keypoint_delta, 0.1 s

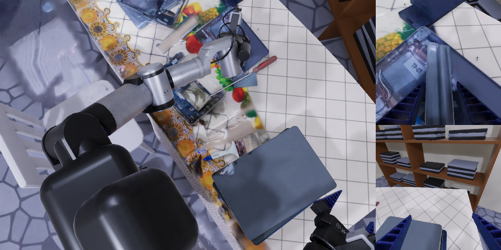R 427 705 -65, 71 26 65, 67 1 -74, 103. L 193 982 589, 24 66 71, 97 -11 -22, 58. Camera 1012, 0 98 21, 100 0 0

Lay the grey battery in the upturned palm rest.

R500500500 L500493496504500500495501502
